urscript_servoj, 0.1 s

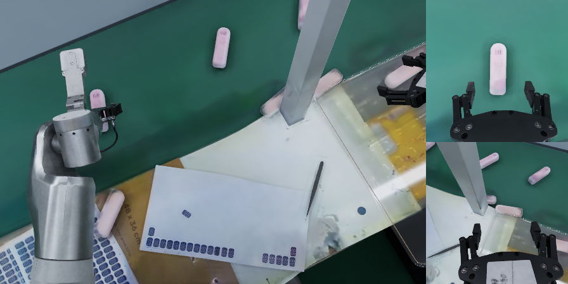R joints -22 42 55 -119 12 57 71, 363 -419 234, 75 32 -58, 40 -92 0, 70. L joints -45 9 35 -72 -66 67 40, 613 84 73, 55 -14 -82, -24 -97 0, 70. Camera 121 56 1049, 31 -15 -94, -44 -90 0
servoj([-0.3838, 0.7247, 0.9573, -2.0716, 0.2124, 0.9938, 1.2342]) # right
rq_move(0) # right
servoj([-0.7910, 0.1617, 0.6115, -1.2653, -1.1511, 1.1728, 0.7046]) # left
rq_move(0) # left

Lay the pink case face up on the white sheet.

servoj([-0.8228, 0.1702, 0.6619, -1.2022, -1.1204, 1.1301, 0.6264]) # left
rq_move(70) # left
